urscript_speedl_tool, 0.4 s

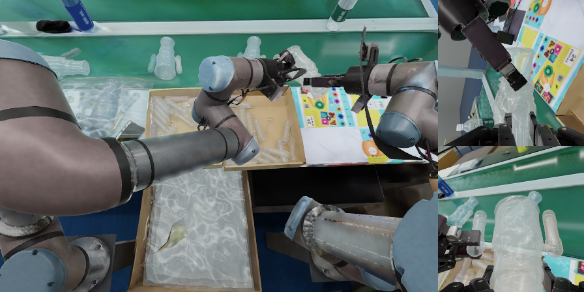R 307 568 434, -55 67 49, 83 40 40, 60. L 230 547 450, 77 47 43, -37 88 -31, 24. Camera 757, 2 94 35, 100 -2 0

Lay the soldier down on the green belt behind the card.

speedl(in_tool([-0.001, 0.001, 0.000, -0.01, 0.00, 0.00]), a=5) # right
rq_move(197) # right
speedl(in_tool([-0.001, 0.000, 0.010, 0.00, 0.00, 0.00]), a=5) # left
rq_move(255) # left
